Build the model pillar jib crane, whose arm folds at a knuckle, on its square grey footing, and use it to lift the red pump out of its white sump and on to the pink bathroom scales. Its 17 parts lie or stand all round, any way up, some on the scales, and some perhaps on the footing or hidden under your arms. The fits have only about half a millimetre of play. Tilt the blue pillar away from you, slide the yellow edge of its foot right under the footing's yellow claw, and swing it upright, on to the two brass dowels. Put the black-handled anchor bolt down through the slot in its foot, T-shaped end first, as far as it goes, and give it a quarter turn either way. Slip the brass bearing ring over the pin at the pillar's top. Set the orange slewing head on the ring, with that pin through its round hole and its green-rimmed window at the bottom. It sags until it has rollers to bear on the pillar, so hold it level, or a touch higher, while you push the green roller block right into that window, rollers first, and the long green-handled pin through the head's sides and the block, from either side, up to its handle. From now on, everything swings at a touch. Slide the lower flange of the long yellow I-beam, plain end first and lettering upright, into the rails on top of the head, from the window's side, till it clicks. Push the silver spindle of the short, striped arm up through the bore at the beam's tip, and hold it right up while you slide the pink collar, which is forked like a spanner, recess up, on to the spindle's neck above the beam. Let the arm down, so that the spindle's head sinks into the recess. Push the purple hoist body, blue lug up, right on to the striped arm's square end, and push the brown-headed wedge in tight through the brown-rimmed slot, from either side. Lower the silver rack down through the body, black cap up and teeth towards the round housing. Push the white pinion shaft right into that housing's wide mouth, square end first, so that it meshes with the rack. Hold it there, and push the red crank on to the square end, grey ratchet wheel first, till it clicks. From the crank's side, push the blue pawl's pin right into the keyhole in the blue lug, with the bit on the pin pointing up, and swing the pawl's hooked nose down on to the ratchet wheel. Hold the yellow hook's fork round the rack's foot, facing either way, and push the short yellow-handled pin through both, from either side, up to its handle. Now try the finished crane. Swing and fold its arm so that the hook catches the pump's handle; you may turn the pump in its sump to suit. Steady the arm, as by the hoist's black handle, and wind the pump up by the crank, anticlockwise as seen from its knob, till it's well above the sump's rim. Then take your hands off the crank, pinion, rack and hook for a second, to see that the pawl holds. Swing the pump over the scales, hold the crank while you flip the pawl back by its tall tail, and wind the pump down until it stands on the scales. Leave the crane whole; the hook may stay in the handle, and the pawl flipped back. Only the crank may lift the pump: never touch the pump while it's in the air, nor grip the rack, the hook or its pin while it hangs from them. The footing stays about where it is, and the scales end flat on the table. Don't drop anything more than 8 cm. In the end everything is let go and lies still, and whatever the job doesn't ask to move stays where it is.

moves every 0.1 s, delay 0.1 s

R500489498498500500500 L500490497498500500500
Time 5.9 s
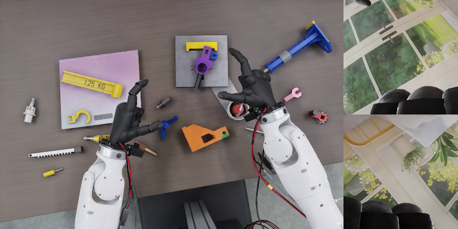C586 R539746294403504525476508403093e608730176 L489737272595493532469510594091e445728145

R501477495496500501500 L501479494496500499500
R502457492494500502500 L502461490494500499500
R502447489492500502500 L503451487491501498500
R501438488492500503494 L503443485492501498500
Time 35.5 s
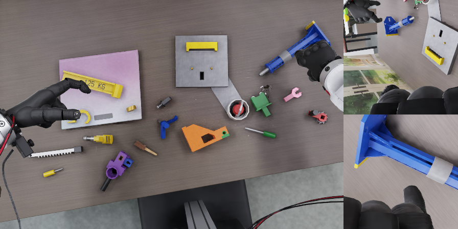C586 R604756304505599488523487404056e640687205 L451695265599507487504574568073e402672165

R501521511508486490500
R501521511508487490500
R501520510507488492500
R501518507505489493500
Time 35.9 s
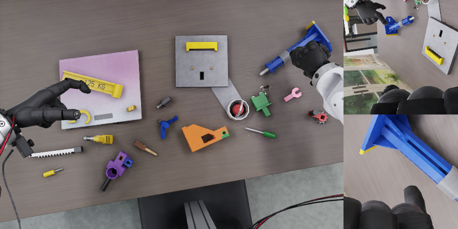C586 R604763310520598504541495409056e639690206 L451695265599507487504574568073e402672165

R502514506505492494500
R500508503503496497500
R501507502501496498500
R501507504502495497500
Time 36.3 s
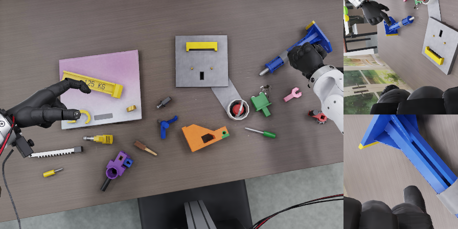C586 R605767312526596512550497413056e637691207 L451695265599507487504574568073e402672165

R502508504503496497500
R500507504503496497500
R501507503502496497500
R501507503502496497500
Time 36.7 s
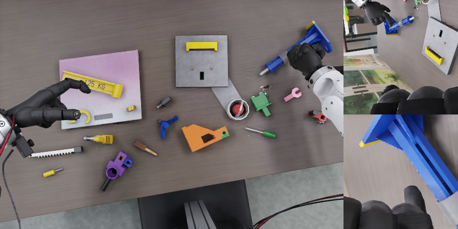C586 R606770314530594518555498416056e637692208 L451695265599507487504574568073e402672165

R501504502502497498500
R500502501
hold
hold
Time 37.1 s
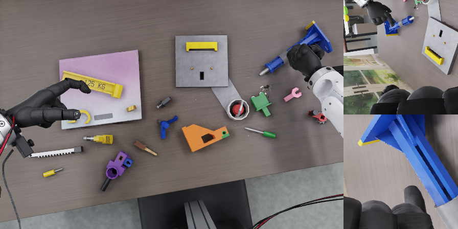C586 R606771314531593520557499418056e636693208 L451695265599507487504574568073e402672165

hold
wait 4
R496507506500501500489
R493513513500501501489
R490519518
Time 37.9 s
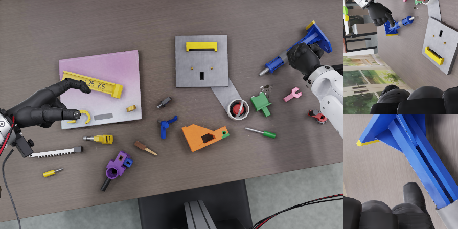C586 R605773316531593520557499418046e634694209 L451695265599507487504574568073e402672165

R491521522
R495520516
R500518510
R505514505
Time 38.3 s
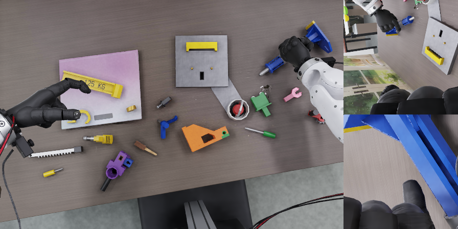C586 R602781323530593521557499418044e626699215 L451695265599507487504574568073e402672165

R504511502
R503505501501500500492
R502503499500501500492
R502503498
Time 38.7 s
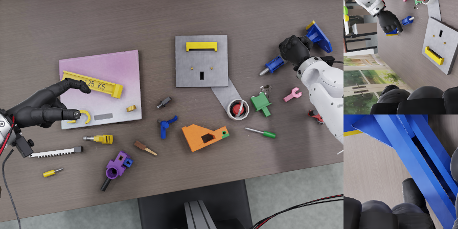C586 R603783325530593522557500418038e623701217 L451695265599507487504574568073e402672165

R502503498
R502503498
R502503498
R502503498
R502502498
R502502498
R502502498
R501502498
R501502498500500499493
R501502498500500499493
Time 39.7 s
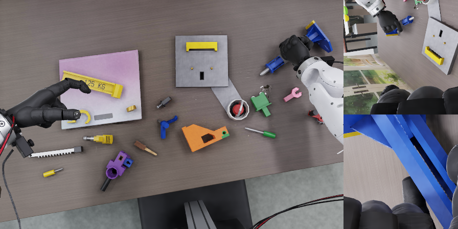C586 R603783325530593521557500418035e623701217 L451695265599507487504574568073e402672165

R501502498
R501502499
R501502499
R501502499
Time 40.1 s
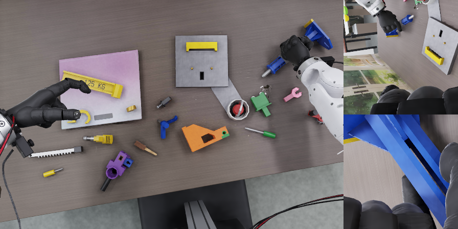C586 R603784325530593521556501417029e623701217 L451695265599507487504574568073e402672165

R501502499500499500473
R501502499500499500473
R501502499499500499474
R501502499499500499474
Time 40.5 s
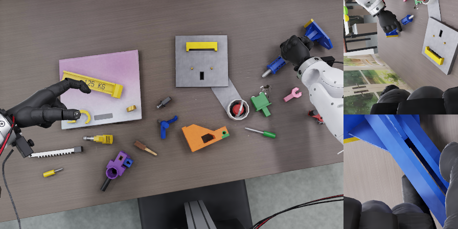C586 R603784325530593522557501418029e623701217 L451695265599507487504574568073e402672165

R501502499500500499475
R501499499
R501496499
R500489499
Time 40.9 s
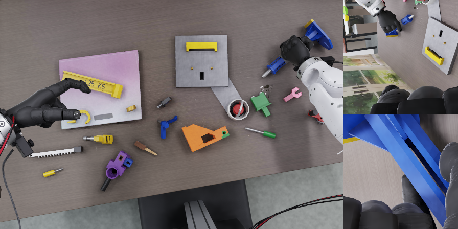C586 R604783324531593521557500418029e623701216 L451695265599507487504574568073e402672165

R499482501
R497474504
R496468506
R496475508502500502490
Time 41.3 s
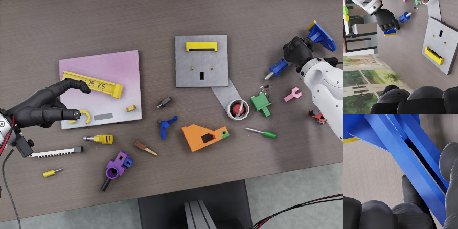C586 R605778322532593519557497418029e627698215 L451695265599507487504574568073e402672165

R496485508502500502490
R496491506
R497492506
R497492506
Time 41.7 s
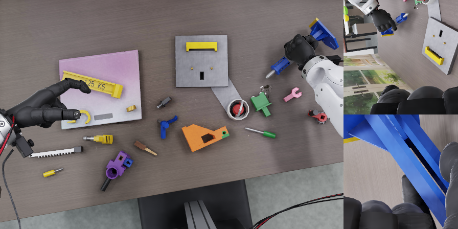C586 R605776323532593519557498418029e628697215 L451695265599507487504574568073e402672165

R497494505
R498496502
R498498501
hold
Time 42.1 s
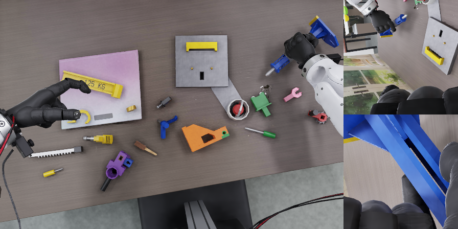C586 R604775324531593520557499418029e628697215 L451695265599507487504574567073e402672165

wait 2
R493496493498502504490
R486492486496504509490
R479489481494505513490
R476490479493506515490
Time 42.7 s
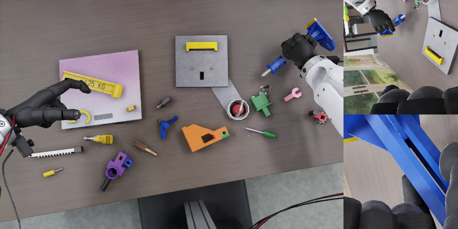C586 R600772321522596516553502415029e630696213 L451695265599507487504574567073e402672165

R474490481492507515490
R474491482492507515490
R473491484493506515490
R474492484493507515490
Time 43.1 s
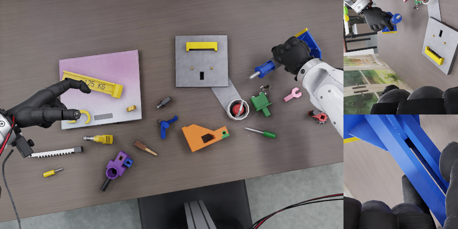C586 R589768313500600504543503410029e633696210 L451695265599507487504574567073e402672165

R474493486492507515490
R474493487492506515490
R473494489492507515490
R472495489492507516490
